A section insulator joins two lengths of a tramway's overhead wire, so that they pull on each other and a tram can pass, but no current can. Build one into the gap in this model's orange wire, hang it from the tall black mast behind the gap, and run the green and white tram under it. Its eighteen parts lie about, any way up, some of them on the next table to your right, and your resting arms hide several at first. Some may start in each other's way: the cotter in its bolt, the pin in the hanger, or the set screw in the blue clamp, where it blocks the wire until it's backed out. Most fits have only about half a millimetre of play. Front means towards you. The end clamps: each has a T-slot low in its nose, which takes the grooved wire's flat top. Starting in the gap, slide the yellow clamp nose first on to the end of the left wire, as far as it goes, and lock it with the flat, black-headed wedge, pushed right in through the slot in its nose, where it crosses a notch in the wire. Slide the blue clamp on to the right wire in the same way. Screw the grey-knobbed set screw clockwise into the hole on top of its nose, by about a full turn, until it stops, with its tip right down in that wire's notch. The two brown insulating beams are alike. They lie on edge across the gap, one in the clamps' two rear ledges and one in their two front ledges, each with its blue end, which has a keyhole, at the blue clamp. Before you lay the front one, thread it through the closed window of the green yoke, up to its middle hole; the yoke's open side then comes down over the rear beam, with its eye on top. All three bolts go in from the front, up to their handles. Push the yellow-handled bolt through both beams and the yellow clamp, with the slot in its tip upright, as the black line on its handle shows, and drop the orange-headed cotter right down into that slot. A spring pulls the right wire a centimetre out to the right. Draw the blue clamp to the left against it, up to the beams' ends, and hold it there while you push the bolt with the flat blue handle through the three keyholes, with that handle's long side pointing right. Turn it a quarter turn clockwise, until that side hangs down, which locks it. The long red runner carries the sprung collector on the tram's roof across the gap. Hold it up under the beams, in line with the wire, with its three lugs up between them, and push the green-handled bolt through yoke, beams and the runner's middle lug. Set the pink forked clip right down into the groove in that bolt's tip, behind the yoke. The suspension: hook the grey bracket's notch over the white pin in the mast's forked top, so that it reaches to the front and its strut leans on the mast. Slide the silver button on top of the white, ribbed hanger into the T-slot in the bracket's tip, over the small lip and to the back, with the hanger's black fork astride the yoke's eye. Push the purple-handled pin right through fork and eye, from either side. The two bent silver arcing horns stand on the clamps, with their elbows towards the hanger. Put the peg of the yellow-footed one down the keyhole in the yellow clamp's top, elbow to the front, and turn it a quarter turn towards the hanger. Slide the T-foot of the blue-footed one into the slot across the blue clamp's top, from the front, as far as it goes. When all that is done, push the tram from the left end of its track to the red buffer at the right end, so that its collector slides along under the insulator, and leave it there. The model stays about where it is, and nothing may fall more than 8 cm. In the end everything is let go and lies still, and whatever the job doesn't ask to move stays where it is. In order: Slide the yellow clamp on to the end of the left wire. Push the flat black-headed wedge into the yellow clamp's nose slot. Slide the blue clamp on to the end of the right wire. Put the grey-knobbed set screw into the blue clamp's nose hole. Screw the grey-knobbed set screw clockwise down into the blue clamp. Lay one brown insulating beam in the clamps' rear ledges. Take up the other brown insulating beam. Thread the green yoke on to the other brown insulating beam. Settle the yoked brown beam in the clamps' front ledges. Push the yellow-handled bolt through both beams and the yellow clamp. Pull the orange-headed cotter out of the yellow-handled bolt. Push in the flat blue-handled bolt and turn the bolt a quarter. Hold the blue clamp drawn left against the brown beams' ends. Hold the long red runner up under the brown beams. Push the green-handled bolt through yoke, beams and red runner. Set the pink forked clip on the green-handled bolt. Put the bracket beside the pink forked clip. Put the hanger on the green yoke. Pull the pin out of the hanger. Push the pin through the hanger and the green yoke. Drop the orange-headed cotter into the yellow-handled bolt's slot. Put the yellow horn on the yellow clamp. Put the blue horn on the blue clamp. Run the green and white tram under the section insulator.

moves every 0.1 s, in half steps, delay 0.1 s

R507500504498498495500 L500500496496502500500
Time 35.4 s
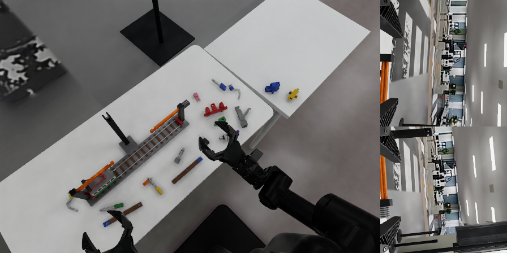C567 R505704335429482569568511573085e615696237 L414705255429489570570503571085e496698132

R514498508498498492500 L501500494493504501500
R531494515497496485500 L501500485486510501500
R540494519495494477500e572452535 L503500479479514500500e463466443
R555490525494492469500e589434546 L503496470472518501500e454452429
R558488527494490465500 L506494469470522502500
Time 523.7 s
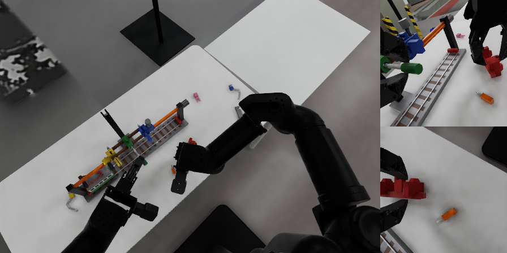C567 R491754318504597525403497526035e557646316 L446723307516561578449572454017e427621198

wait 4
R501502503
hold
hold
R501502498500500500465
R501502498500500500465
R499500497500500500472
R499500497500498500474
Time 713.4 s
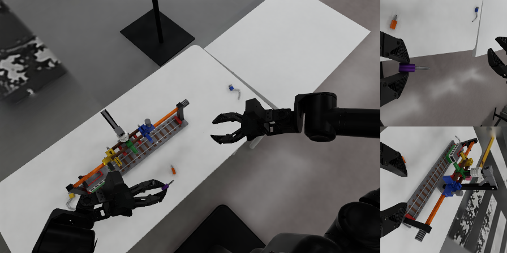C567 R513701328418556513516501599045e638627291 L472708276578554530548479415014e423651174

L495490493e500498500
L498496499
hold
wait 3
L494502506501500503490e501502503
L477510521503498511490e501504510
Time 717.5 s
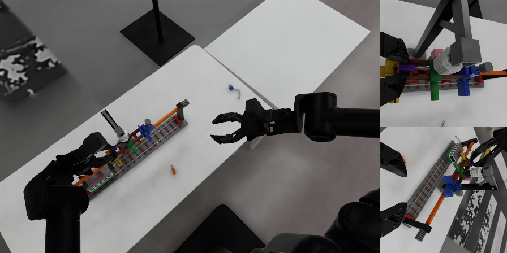C567 R513701328418556513516501599045e638627291 L421715314527583549562525425014e433657201

L494502499
L494502499
L496502498
L496502498
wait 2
L498500499504500497490
L500500500506500494490
L503500499507500492490
L504498502507502492490
L505498503503502495490
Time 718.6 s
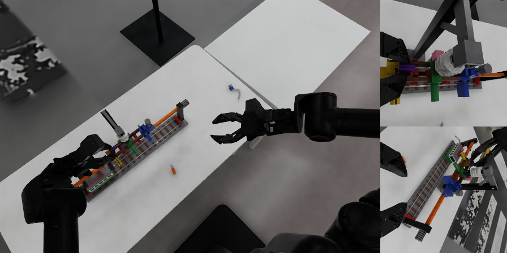C567 R513701328418556513516501599045e638627291 L420715314529581552562526426014e433657200

L504500500
L506498501
L506498501
L506498501
L506498501
L506500501
L504500502
hold
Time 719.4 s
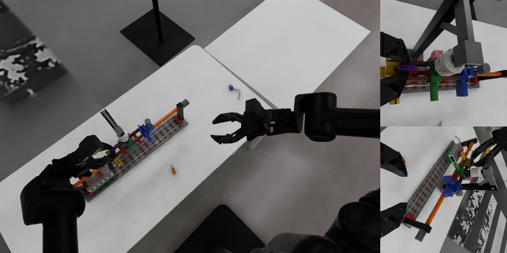C567 R513701328418556513516501599045e638627291 L420715314530580552562525426014e433657200

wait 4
L502500501
L502498501500498500490
L504498502
hold
hold
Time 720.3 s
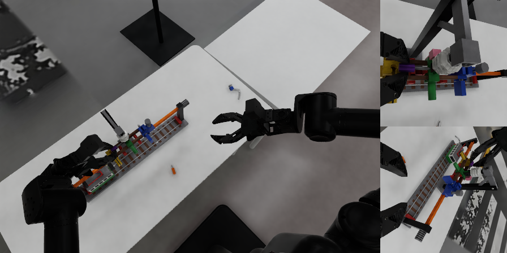C567 R513701328418556513516501599045e638627291 L421715314530580552562525426014e433658200

hold
hold
L497498501499498502490
L499498502499496502490
hold
L501498503499496502490
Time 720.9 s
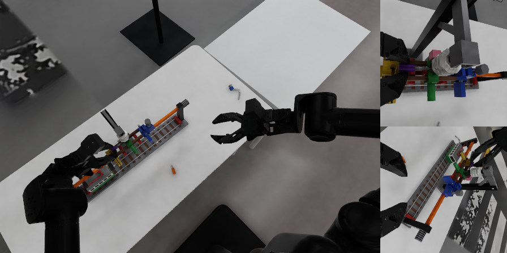C567 R513701328418556513516501599045e638627291 L421715314529580552564525427013e433658200

hold
hold
hold
hold
L499502502499500502490
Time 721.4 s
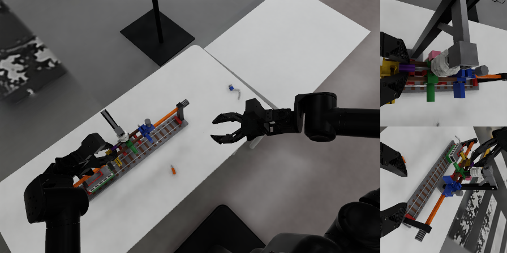C567 R513701328418556513516501599045e638627291 L421715314528580552564525428013e433658200

L499502502498502504490
L503502504
L506500506498502504490
L506500506
L506500506
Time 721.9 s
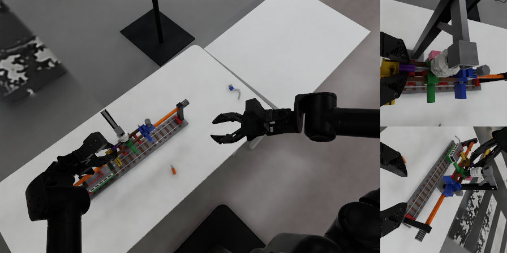C567 R513701328418556513516501599045e638627291 L422715315527581552564525427013e434657201

L506500506
L504500505
hold
hold
hold
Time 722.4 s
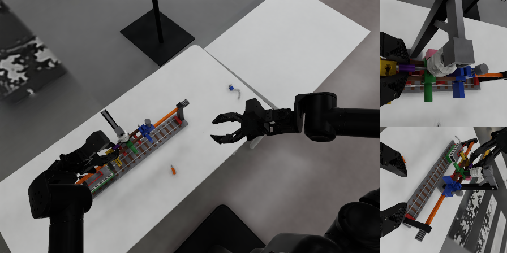C567 R513701328418556513516501599045e638627291 L423716316527582551563525427013e434657202

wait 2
L502498501499498502490
L502498501498496504490
L502498501495498504490
L500498500494496506490
L502498501494494506490
L506498501494496506490
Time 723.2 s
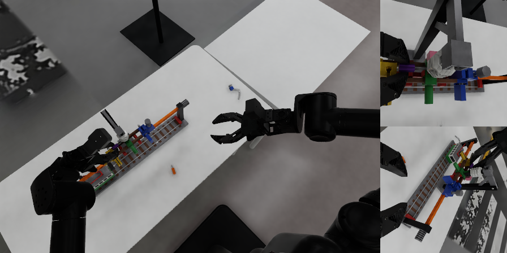C567 R513701328418556513516501599045e638627291 L422715316522584549565525428013e434656203

L509498505
L512500507
L511502506
L509502505
L504502502
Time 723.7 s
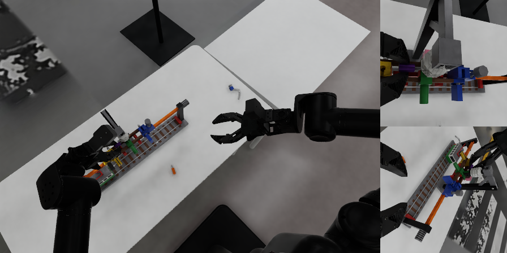C567 R513701328418556513516501599045e638627291 L425715317520585548565525428013e435656204

hold
hold
hold
hold
hold
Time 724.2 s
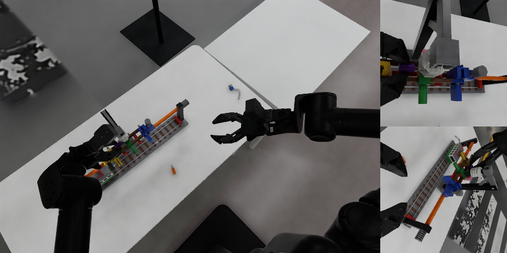C567 R513701328418556513516501599045e638627291 L425715318520585548565525428013e435656205

hold
L504500502
L505500503
L508500507
L510500508
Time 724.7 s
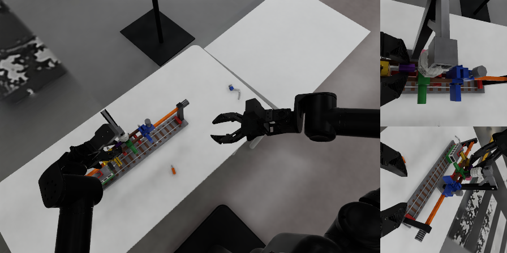C567 R513701328418556513516501599045e638627291 L425715318520586548565525428013e435656205

L511500508
L511502508
L511502508
L511500508
L511500506
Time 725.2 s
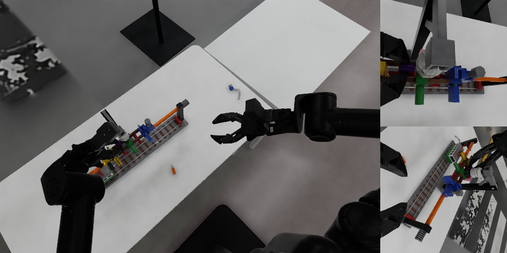C567 R513701328418556513516501599045e638627291 L426715319519586548565525429013e436656206

L511500506
L511500506
L511500506
L511500506
L509500505
L509498505
L509498505
L509500505
L511500506
L509498505
L509498505
L509498505
L505500503506500506490
L502500501513500509490
L501502498514500512490
L502500496514500512490
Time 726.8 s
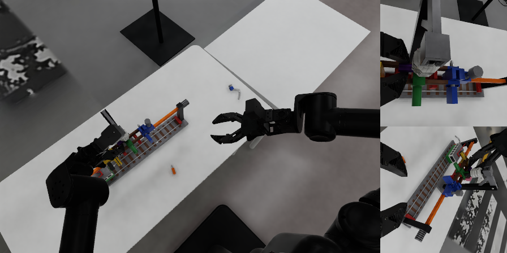C567 R513701328418556513516501599045e638627291 L427715320515584552564532430013e435657204

L504500497504500502490
L502502496491500491490
L498500499484500487490
L497500501484500487490
L496500503484498487490
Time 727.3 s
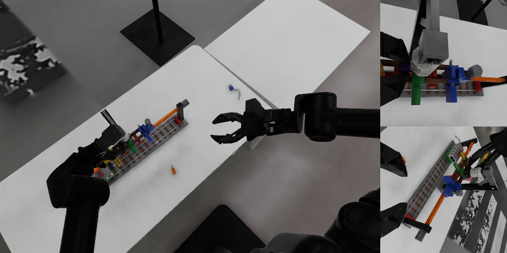C567 R513701328418556513516501599045e638627291 L428715320517585550564529429013e436657205

L495500502484498487490
L495498502484498487490
L496496500484500487490
L497498501496500498490
L498498499510498508490
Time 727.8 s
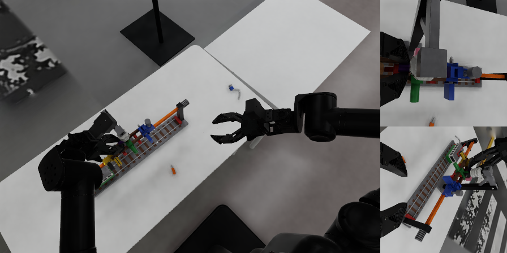C567 R513701328418556513516501599045e638627291 L427715320526588539567513427013e441651215

L503500499517500511490
L504500497517500511490
L504500497516500513490e474514456
L503500499514502512490e478510461
L503500499508502507490
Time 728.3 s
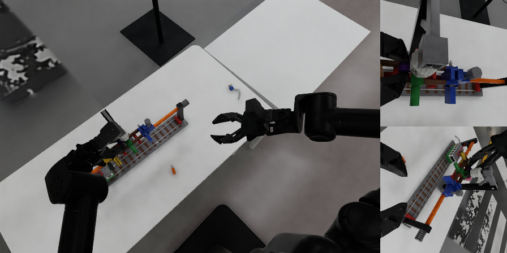C567 R513701328418556513516501599045e638627291 L427715321517585550565529430013e436655206

hold
hold
hold
hold
L501500498500500500514
L500500500500500500511
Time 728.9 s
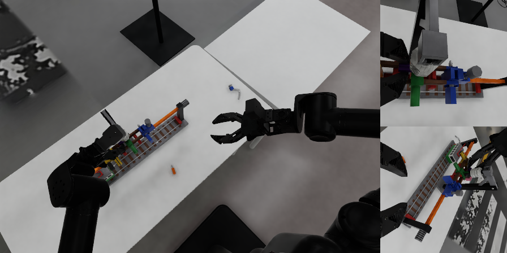C567 R513701328418556513516501599045e638627291 L428715320515584552564532430014e435656204

L500500500500500500509
hold
hold
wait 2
L498492495
L496486491
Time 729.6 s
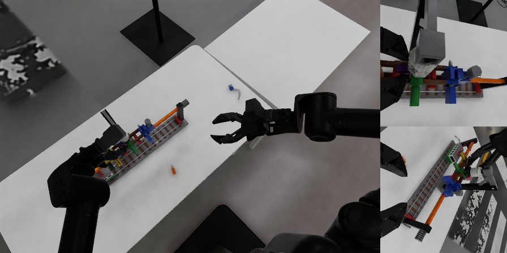C567 R513701328418556513516501599045e638627291 L428715320515584552564532430023e434656203

L494472483
L493462480
L494462485
L497472489
L499486493
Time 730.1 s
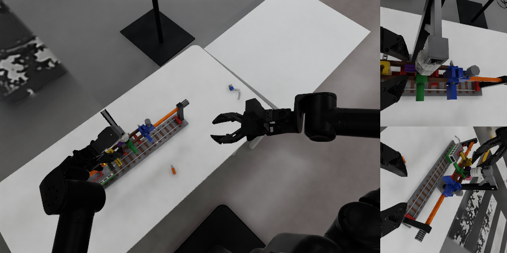C567 R513701328418556513516501599045e638627291 L427709316515584552564532430023e432654200

L496492498
L498496499
L498496499
L498496499
L500496500
L499496502
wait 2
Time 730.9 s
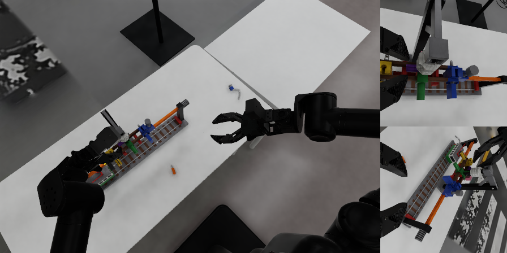C567 R513701328418556513516501599045e638627291 L426708316515584552564532430023e431654198

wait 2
L501496487503502499506
L500490475506504501506
L502488451514508499505
L510488437518510496500
L505496453511506497500
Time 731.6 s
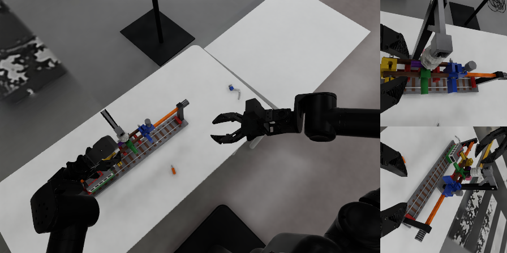C567 R513701328418556513516501599045e638627291 L426705309518580557562536430028e428656189

L515496456514508496500
L522492444522510494500
L509500439519506494500
L523504442522504489500
L535506440528504483500
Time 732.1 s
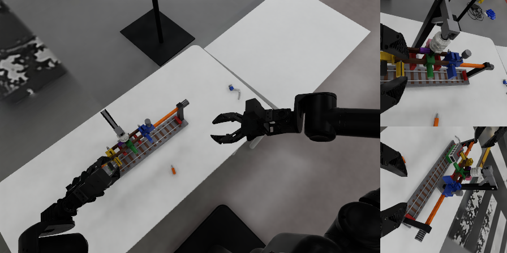C567 R513701328418556513516501599045e638627291 L429703297525569568559544433028e426660168

L519516453516502488500
L525520463515498485500
L535514462523494479500
L540536451520490472500
L544542458518488471500
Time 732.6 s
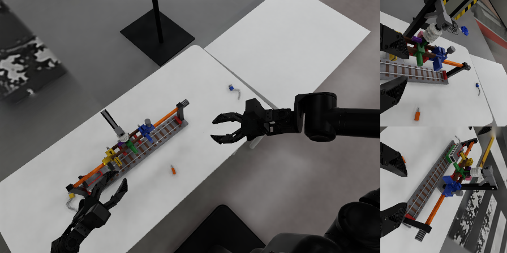C567 R513701328418556513516501599045e638627291 L436705286533549581568547444028e429664149

L547542469515484472500
L545546472511480472500
L552546481509476471500
L550550484506474472500
L554554489501474473500
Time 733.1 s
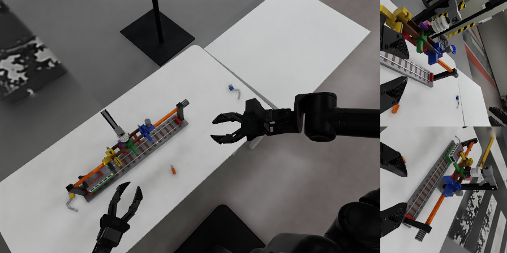C567 R513701328418556513516501599045e638627291 L445713281526530592587535464028e436670139

L557554495498474474500
L557554500497472476500
L555558503495470477500
L558560507492470477500
L559558509491470479500
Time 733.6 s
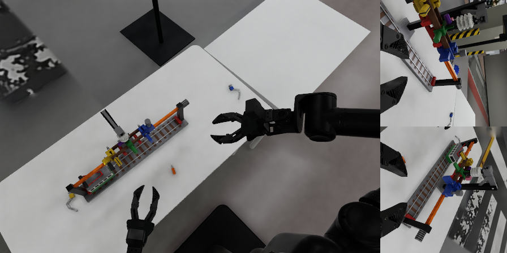C567 R513701328418556513516501599045e638627291 L456726281506528596598516489028e445679138

L559558514489470483500
L557560517486472483500
L542538511492484489500
L536540513490484492500
L533554518486476492500
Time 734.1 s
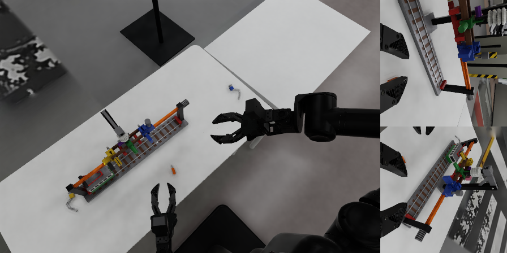C567 R513701328418556513516501599045e638627291 L467738285488536593599503511028e457692144

L544546520489482492500
L538548518489484494500
L530550521489482496500
L534548521489486494500
L521534512493490496500
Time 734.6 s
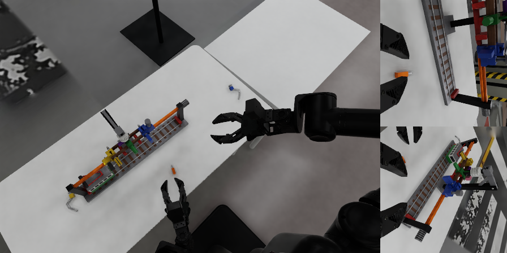C567 R513701328418556513516501599045e638627291 L475748291475545586596500528028e468700154

L511528508495492497500
L510528510494494499500
L510526510496496500500
L507520508497496501500
L505514507498496499500
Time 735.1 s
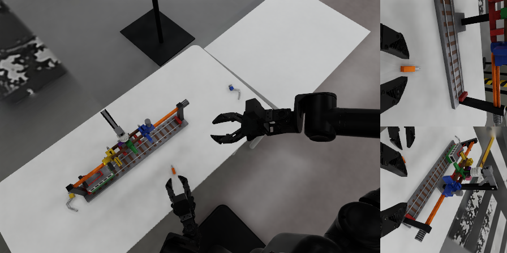C567 R513701328418556513516501599045e638627291 L477755294471549582594500534028e474703160

L506510506
L502512505
L501514507498498499500
L501512507
L502504505
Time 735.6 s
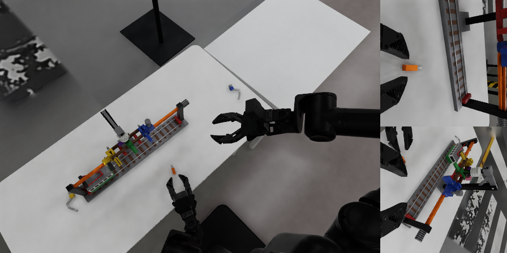C567 R513701328418556513516501599045e638627291 L478758296470550581594499535028e476704163

Le490498506
Le491498504
hold
L499504497
L499504497
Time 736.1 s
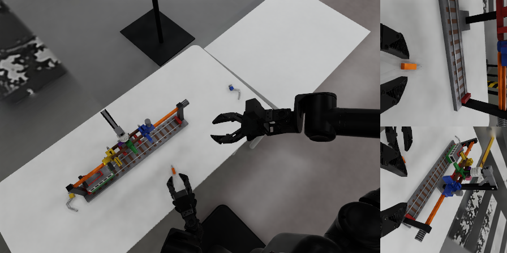C567 R513701328418556513516501599045e638627291 L478758297470550581593499535028e476704164

hold
hold
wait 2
L498504504
L498508508499500502500
L496514516
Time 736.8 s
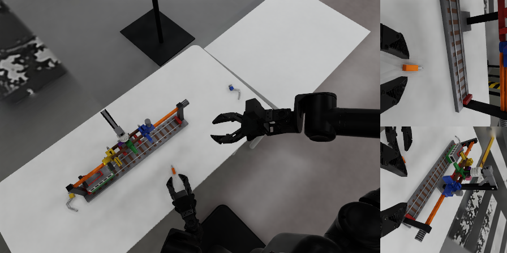C567 R513701328418556513516501599045e638627291 L477759297469550581593500536028e476704164

L496514520499502502500
L494516519
L497516519
L499514515e489496519
L499512511e486496517
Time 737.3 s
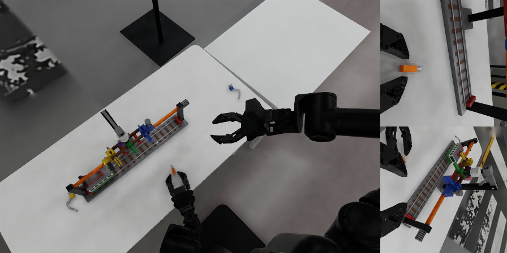C567 R513701328418556513516501599045e638627291 L476763300469551581594501535028e476704168

L497506510
L497504505
L502500505501502498472
L504498505501502498472
L503498504500500500478
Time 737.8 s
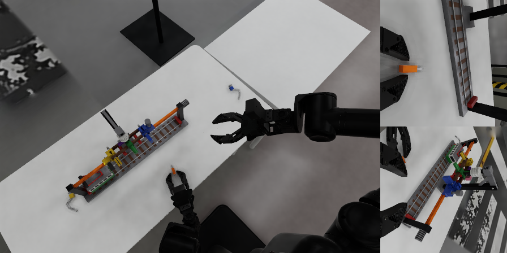C567 R513701328418556513516501599045e638627291 L476765302470550581594501535017e475703170

L501500503500500500490
L501500503500500500489
L502498501500500500489
L502494501
L502490501
L500482500
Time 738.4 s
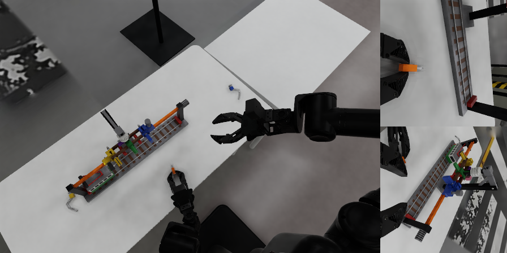C567 R513701328418556513516501599045e638627291 L476764302470551581594501535011e474703170

L499474497
L498462495e474492493
L499452493e469490490
L501454494
L505464496
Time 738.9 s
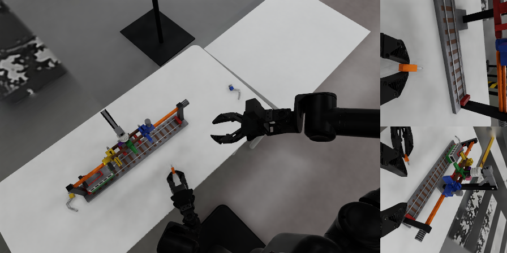C567 R513701328418556513516501599045e638627291 L476757301469551581594501535011e471702169

L502482496
L498492499
L496498498
L496500500
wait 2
L491492495499504502490
L486484488497506505490
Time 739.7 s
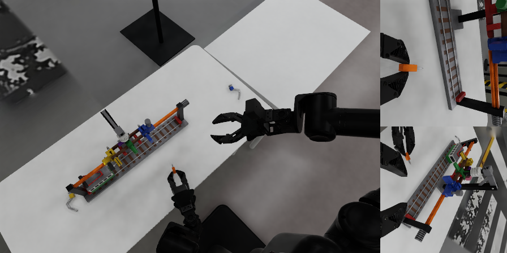C567 R513701328418556513516501599045e638627291 L477754300470551581594501534011e468701168

L472464480494512511490
L466450475492518514490
L450434470491524520490
L452428467489528524490
L449426472490530526490
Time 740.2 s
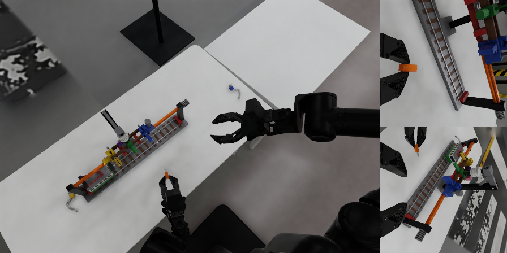C567 R513701328418556513516501599045e638627291 L469745292476555580597515519011e455694163

L453430477489530524490
L454438479489528524490
L456440485488528526490
L458444486488530526490
L461446488489530524490
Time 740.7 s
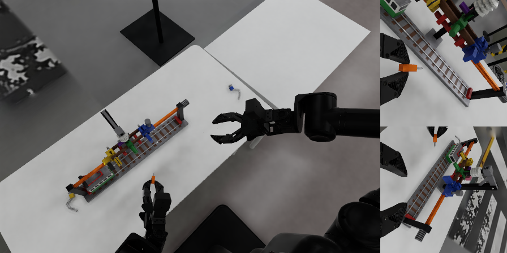C567 R513701328418556513516501599045e638627291 L457730286485560579593536491011e438679160

L458452489488528526490
L462456490487528525490
L463458493487528525490
L463458496487528525490
L465462497487530525490
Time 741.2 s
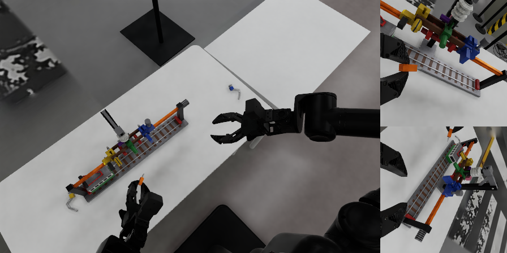C567 R513701328418556513516501599045e638627291 L447719283491566574578551464011e427663161

L465464497487530525490
L465468497487528525490
L466468500487528525490
L467472502487528525490
L466474504487528525490
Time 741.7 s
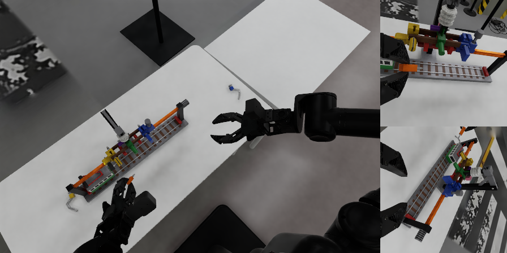C567 R513701328418556513516501599046e638627291 L439711283495573568553560439011e421647162

L468478505485528524490
L465478506484526525490
L467478509486526526490
L472480514487528525490
L472484514485528524490
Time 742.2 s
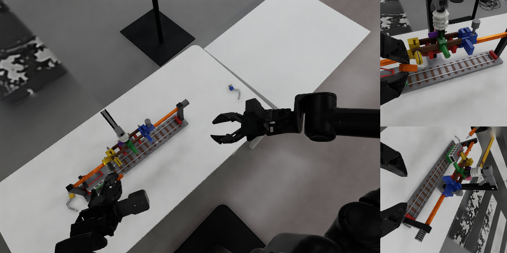C567 R513701328418556513516501599046e638627291 L431704285494580559522559422011e420636166

L469484515485528524490
L472484519485528524490
L471486520485528524490
L473488524485528524490
L471490523487526525490
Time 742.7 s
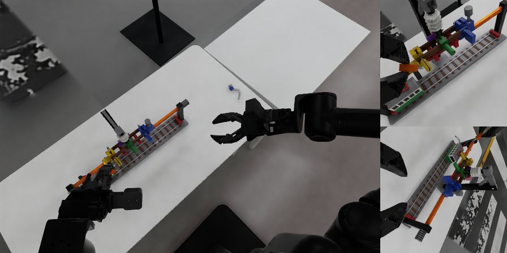C567 R513701328418556513516501599046e638627291 L425700290491586550489550414011e420628173

L472492526487526525490
L474494527484528525490
L475496532484528525490
L475496534485526524490
L476500535485526524490
